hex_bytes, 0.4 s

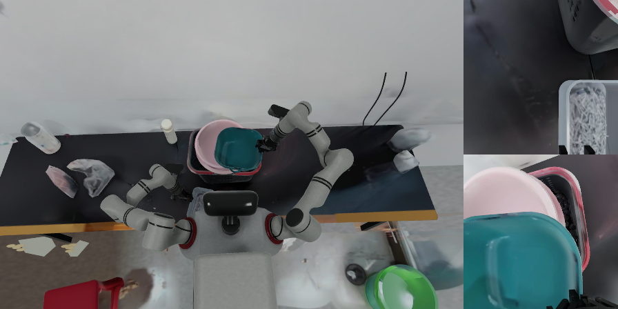R 139 1070 567, -32 95 4, 94 32 -13, 3. L -222 1340 422, 23 97 -4, 95 -23 -19, 23. Camera 1435, 0 89 45, 100 0 0

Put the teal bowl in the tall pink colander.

9346329737FD8BCA4DFFF800800800800800800A00
